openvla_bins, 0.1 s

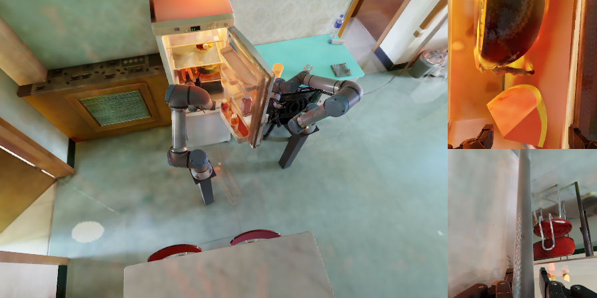R 298 -189 1685, -32 94 7, 93 33 -18, 33. L -299 -581 1941, -24 -58 78, 11 78 62, 88. Camera 1579, 0 -47 -88

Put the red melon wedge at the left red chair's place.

128 128 128 128 128 128 97 127 124 130 128 128 128 255
